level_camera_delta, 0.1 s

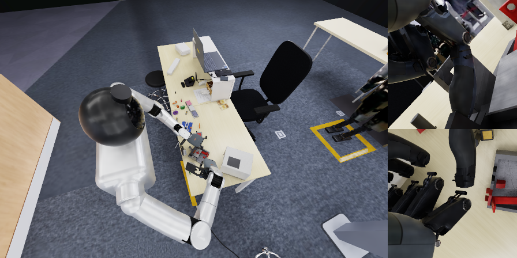R 41 919 293, -35 91 -24, -3 24 97, 28, tips 22 90 50, 6 144 131, -22 86 78, -43 102 82, -63 120 75. L 23 1054 546, 28 92 27, -82 9 56, 14, tips 20 -60 63, 13 -126 131, -18 -101 59, -38 -117 63, -56 -130 67. Camera 1081, 0 83 56, 100 0 0

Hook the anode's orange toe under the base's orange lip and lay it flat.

R500500500500500500498t500499500i500500500 L500499498500500500486
